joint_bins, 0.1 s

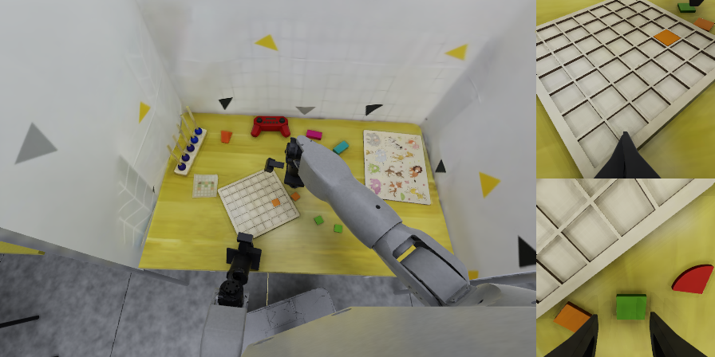R joints -12 -12 21 73 65 -45 76, 535 -169 31, 0 0 -100, 87 -49 0, 40. L joints -23 10 -20 -91 -4 6 7, 389 38 23, 74 -43 -51, -50 -86 -1, 0. Torso joints -140. Base. Head -17 64. Camera 178 37 886, 42 -13 -90, -31 -95 -1

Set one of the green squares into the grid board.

130 131 121 127 135 133 129 119 128 128 128 128 128 128 128 0 128 128 128 128 128 128
